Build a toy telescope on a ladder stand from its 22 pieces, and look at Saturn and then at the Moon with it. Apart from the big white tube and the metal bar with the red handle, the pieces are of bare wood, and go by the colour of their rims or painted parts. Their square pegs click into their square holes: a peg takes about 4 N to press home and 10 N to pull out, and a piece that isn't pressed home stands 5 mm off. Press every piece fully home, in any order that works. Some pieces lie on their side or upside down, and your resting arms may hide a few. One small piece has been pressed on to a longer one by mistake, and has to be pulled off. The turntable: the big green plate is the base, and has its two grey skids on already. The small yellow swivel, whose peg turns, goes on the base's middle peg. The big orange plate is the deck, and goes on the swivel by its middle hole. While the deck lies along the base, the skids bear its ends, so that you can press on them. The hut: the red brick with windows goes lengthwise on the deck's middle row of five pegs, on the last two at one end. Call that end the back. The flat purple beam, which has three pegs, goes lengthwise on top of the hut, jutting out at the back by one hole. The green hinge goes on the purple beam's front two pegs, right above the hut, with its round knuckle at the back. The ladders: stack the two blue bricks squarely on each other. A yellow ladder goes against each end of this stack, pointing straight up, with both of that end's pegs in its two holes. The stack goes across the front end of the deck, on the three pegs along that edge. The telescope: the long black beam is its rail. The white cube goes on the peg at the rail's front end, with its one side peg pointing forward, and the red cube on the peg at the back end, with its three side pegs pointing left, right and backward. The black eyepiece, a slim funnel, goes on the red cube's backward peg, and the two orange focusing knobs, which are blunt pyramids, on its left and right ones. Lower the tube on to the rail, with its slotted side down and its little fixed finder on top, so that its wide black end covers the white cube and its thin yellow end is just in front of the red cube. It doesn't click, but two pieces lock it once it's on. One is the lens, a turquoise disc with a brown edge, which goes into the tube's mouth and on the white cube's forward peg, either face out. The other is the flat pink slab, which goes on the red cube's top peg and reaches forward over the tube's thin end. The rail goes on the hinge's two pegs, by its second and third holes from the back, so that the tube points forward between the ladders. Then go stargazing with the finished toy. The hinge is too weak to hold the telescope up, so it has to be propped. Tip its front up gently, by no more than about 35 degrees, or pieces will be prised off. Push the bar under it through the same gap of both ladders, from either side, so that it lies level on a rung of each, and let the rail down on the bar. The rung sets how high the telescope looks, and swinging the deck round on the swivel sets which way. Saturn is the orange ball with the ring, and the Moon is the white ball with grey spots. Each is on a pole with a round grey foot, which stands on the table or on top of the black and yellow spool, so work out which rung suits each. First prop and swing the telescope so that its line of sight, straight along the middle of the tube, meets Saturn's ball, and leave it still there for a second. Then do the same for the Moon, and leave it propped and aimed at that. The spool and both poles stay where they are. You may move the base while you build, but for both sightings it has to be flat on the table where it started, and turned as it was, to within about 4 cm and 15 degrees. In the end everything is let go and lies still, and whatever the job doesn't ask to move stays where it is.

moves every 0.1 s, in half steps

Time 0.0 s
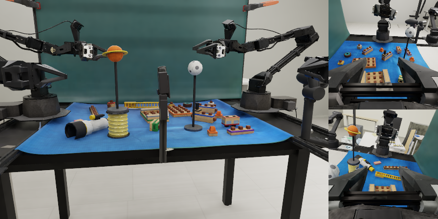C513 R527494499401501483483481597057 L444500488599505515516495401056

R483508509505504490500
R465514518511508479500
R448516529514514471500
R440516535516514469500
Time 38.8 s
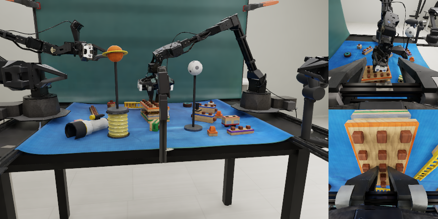C513 R483555504490596524405498469013 L444500488599505515516495401056

R504516502
R504518500
R506518502
R508522502
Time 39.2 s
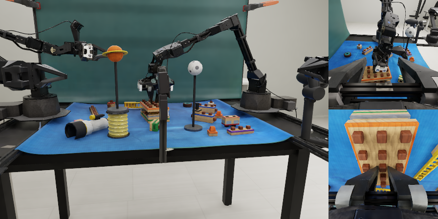C513 R483555504489596524405497469013 L444500488599505515516495401056

R506520500
R506518502
R506518502
R508520502
R506516500
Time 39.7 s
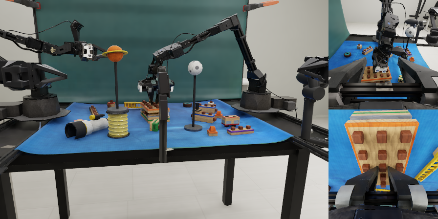C513 R483556504490596524405498470013 L444500488599505515516495401056

R504510498
R502508500
R502504500
hold
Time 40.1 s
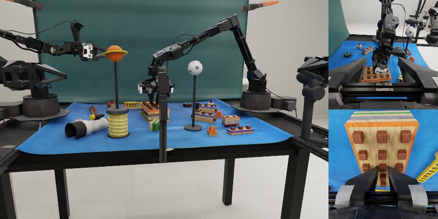C513 R483557504490596525405498470013 L444500488599505515516495401056

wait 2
R500506498
R500510500
R500512500
R500512500
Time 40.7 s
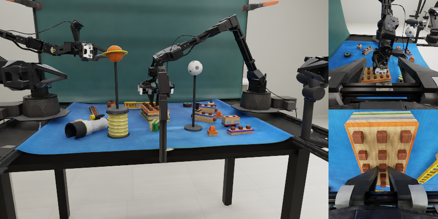C513 R483558504490596525405498470013 L444500488599505515516495401056

R500516500
R500518500
R500514500
R500510500
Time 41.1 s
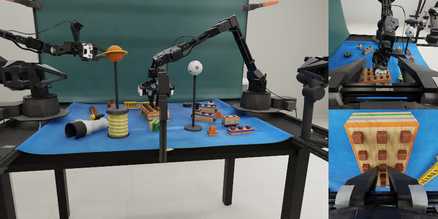C513 R483559504490596525405499470013 L444500488599505515516495401056

R500510502
R502512500
R500510500
R500510500
R500502500
R500496500
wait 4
R500498500498500500514
R500498498498500500505
hold
R498498504
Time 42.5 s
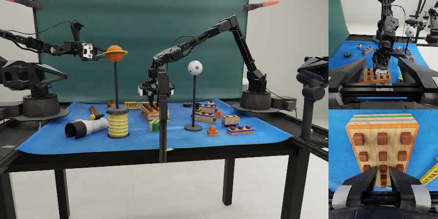C513 R484559504491597524405499470018 L444500488599505515516495401056

R496498502
R498498502
R498498504
R500476496
R501456490502500500500
R504432508502494500538
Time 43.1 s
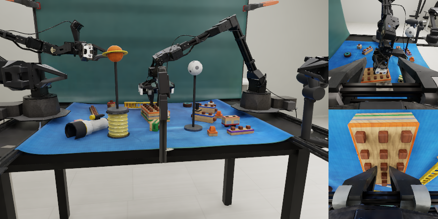C513 R484557504493596525405501469025 L444500488599505515516495401056

R504414528500488500538
R505428554498486498525
R508444575496486496506
R509460587496486496500
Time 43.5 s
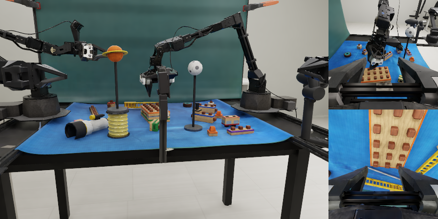C513 R485547512493597524409503458056 L444500488599505515516495401056

R509472559496494498500
R528476544496484494500
R550476539495472488500
R565476528495464484500
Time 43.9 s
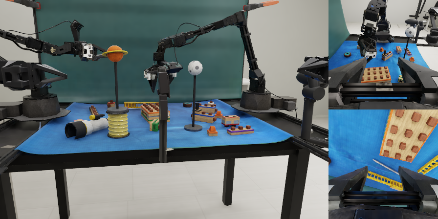C513 R490542520494598520417507445056 L444500488599505515516495401056

R571478520495466484500
R574484500493464484500
R577488486493462484500
R579492482493462484500
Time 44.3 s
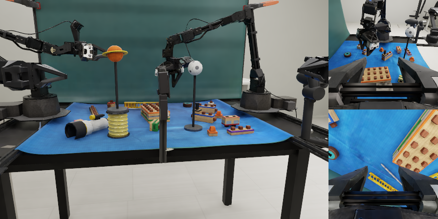C513 R503539521499599516433512426056 L444500488599505515516495401056

R581496477493462484500
R584500473493462484500
R586504467493460484500
R557504475495474488500
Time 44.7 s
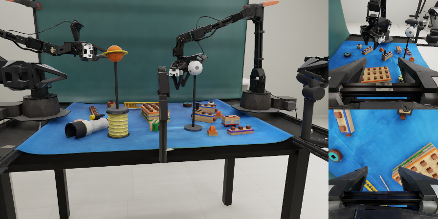C513 R516538517504599512454513412056 L444500488599505515516495401056

R559506475495476488500
R570510470493470486500
R555510475495476488500
R558512469495474488500
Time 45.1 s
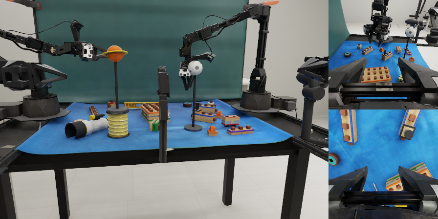C513 R525539513507599510469512406056 L444500488599505515516495401056

R568516466493470486500
R556512469495476488500
R558514465495474488500
R566520460493470486500
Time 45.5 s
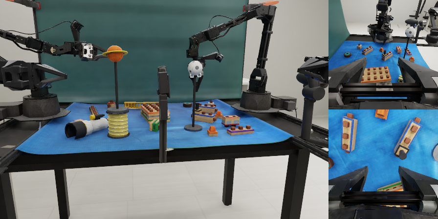C513 R534540507511599507486509401056 L444500488599505515516495401056

R558520461493474488500
R556520457495476488500
R559522449495474488500
R561522445495472488500
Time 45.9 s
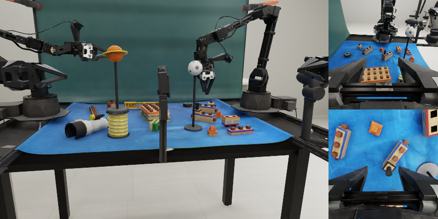C513 R543542499514599505502505400056 L444500488599505515516495401056

R557524439495478488500
R554526435497482488500
R552528431497484490500
R539522454498490492500
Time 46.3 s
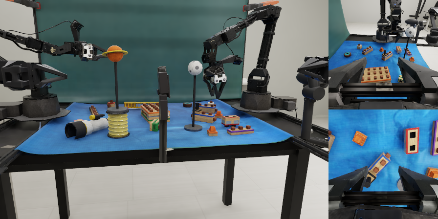C513 R550544487517599503515501401056 L444500488599505515516495401056

R539524456501492490500
R543526454503492490500
R549528449503490490500
R543526456503492490500
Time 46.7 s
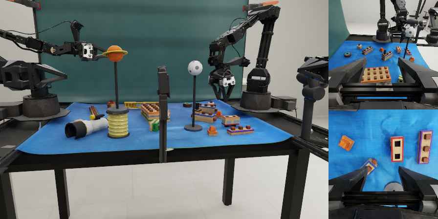C513 R556547478518598503520499402056 L444500488599505515516495401056

R538528470503496490500
R533530480502496492500
R531528486504496492500
R529526490504498492500
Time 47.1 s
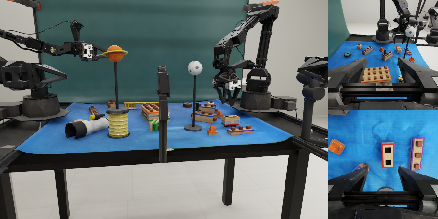C513 R560549474520598503523498403056 L444500488599505515516495401056

R527522491504498492500
R524522493504500492500
R522520495504500492500
R522520495504500494500
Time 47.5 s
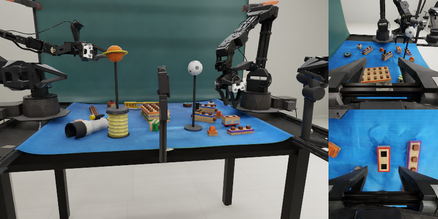C513 R562551472520598503524498403056 L444500488599505515516495401056

R522520495504500494500
R518518499504500494500
R516516503504500494500
R514514505504500494500
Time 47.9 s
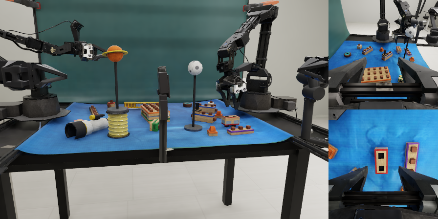C513 R563552471520598503524498403056 L444500488599505515516495401056

R512512505504500494500
R512512505506500492500
R512512505504500492500
R510508505504500494500
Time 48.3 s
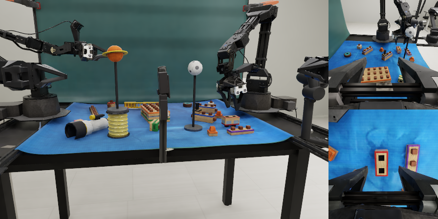C513 R564553471522597504524499403056 L444500488599505515516495401056

R506504504
R504504502
hold
hold
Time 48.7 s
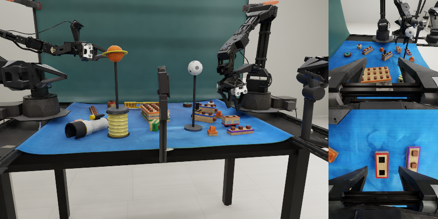C513 R564553471523597505524499403056 L444500488599505515516495401056

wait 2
R506520504500502500496
R510536507
R510534505
R508532502
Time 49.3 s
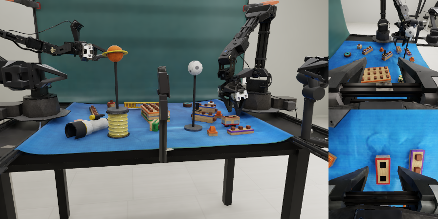C513 R566558472524597505523500403053 L444500488599505515516495401056

R508530500
R506528500
R506520500
R504516500
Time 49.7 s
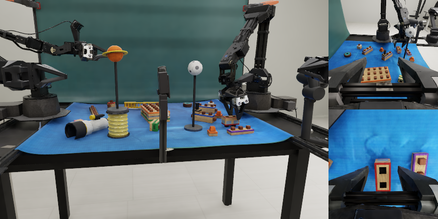C513 R567563473524597505523500403053 L444500488599505515516495401056

R504514500
R504516500
R504518500
R504518500
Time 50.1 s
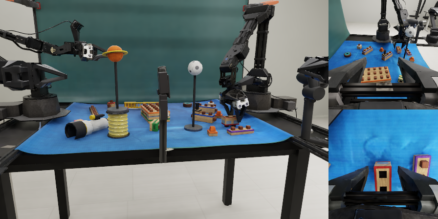C513 R568566473524597505523500403053 L444500488599505515516495401056

R502510500
R500504498
hold
hold
hold
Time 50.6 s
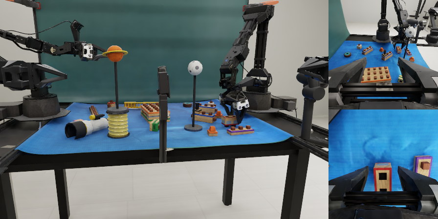C513 R568566473524597505523500403053 L444500488599505515516495401056

R500502500498498498468
R500500500498498498468
R498500500500500500481
R498500500500502500490
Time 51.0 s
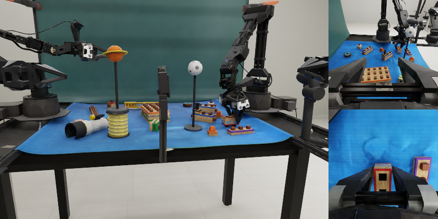C513 R568567473524597505524499403031 L444500488599505515516495401056

R498500500500502500490
R500500500500502500490
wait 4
R500480500 L511490513504496494500
R500458500 L525480527507492490500
R488436501498500508490 L538470540511492485500
R470422500493502516490 L547462547513492481500
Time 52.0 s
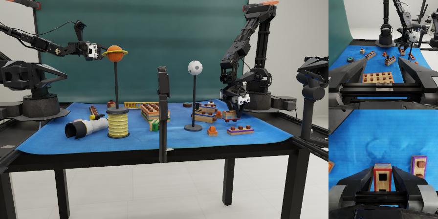C513 R568560473523597505523499403031 L448498493598499519519498402056

R470432500493502516490 L540466538511494483500
R463432508495504520490 L540470528509500484500
R457428512495506526490 L543474526509504484500
R455428514492506528490 L542476528509504484500
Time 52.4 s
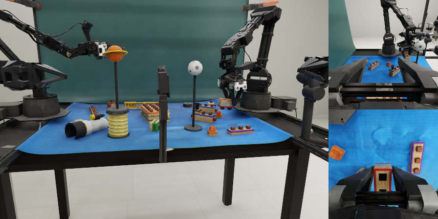C513 R563548475512599501521499402031 L456494498598489518519501402056

R457426520492506530490 L543482526507508484500
R457424524494508530490 L543486522503512486500
R461428524494508528490 L539488522503510488500
R460428528494510530490 L541494522501512488500
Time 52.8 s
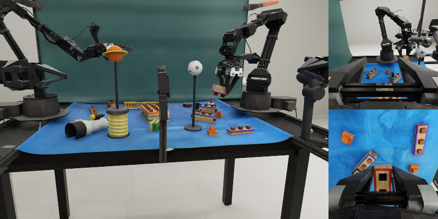C513 R557537480496600498517499401031 L463494501598483512512501401056

R458428532494512534490 L545500523499516488500
R464442526496510528490 L535498520499514490500
R458444528496512530490 L537508522497516490500
R450440531496516534490 L545512525495520490500
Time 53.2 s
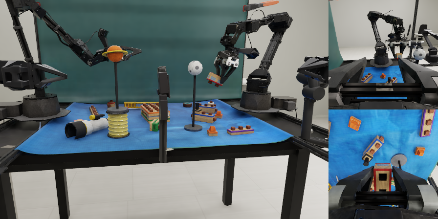C513 R552528485479598497509499400031 L471496504598478502501498400056

R440438539496518540490 L554522533493522490500
R436438540496518542490 L556524535491522489500
R434442540498518542490 L560524533492518492500
R434442540498518542490 L562522530494514494500
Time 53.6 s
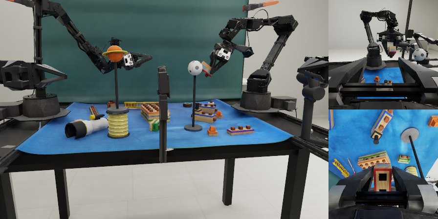C513 R542519492457590499498498400031 L482503510596474491488492401056

R455460525498510528490 L541508520498508494500
R452460527498510528490 L515494511
R442456533500512534490 L500484506
R432448540500514542490 L498484504
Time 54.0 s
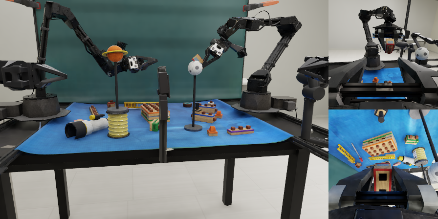C513 R534513498441581502491496400031 L486505511596474488485491402056

R432448542502514542490 L496482504
R454466527502508528490 L496482504
R458472526503504524490 L496484506
R459472524503504526490 L496484504
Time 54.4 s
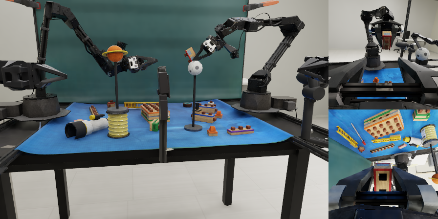C513 R526507503428569505486494401031 L486505511596473488485491401056

R458470528503506526490 L498484502
R471478516503502518490 L498490500
R473480513503500516490 L500496500
R473484511503500514490
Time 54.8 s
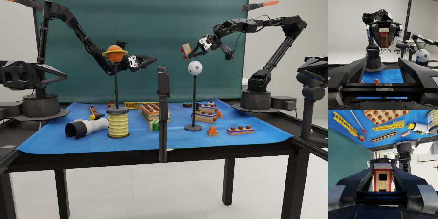C513 R521503506421560507485492401031 L486503512595472488486492401056

R475484513503500514490
R479484511503500512490
R479486509501500512490
R479488509501498510490
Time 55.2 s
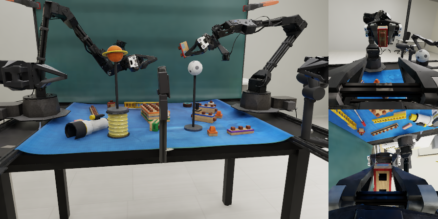C513 R518501508417555508485492401031 L486503512595472488486492401056

R481488509503498510490
R483488509503500510490
R488490503504500508490
R492494502
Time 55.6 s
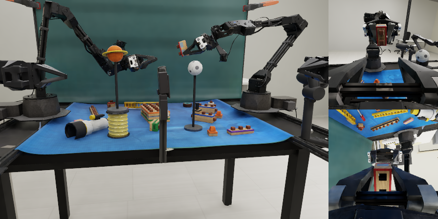C513 R516500509414551509485492402031 L486503512595472488486492401056

R494496502
R494496500
R494496500
R494494500
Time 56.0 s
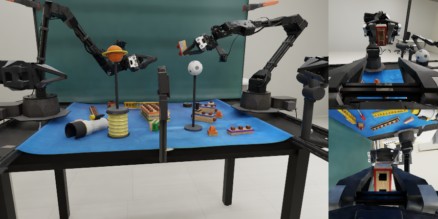C513 R516500509414551509485492401031 L486503512595472488486492401056

R496498500
R496494500
R498496500
R498496500
R498496500
R498496500
R500496500
R498496500
R500496500
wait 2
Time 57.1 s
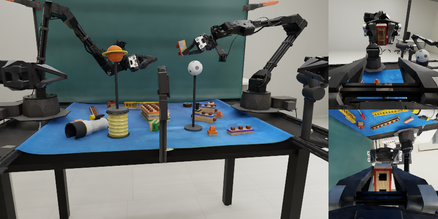C513 R515500509414550509485492401031 L486503512595472488486492401056

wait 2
L516496501
L532492498
L546490493
L555496485
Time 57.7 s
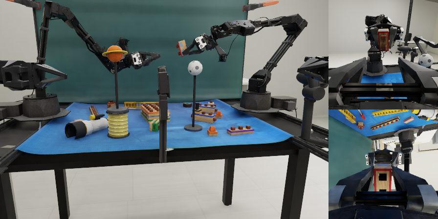C513 R515500509414550509485492401031 L491500512595471489487493401056

L553502483496502504500
L537506488496500504500
L529508490
L528510494
